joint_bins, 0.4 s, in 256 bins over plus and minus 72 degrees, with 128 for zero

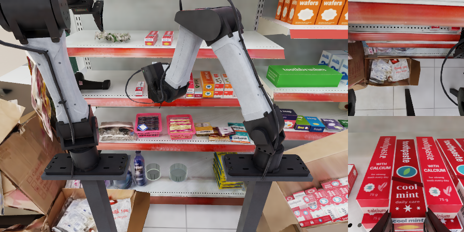R joints 49 126 56 45 47 18, 410 56 50, 96 -2 -28, -1 -100 2, 31. L joints 14 78 99 -85 7 11, 275 277 305, 44 -2 -90, 2 -100 3, 98. Camera -411 -5 414, 85 2 -52, 2 -100 -1

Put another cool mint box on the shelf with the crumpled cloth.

131 124 123 130 134 130 63 128 128 128 128 128 128 255
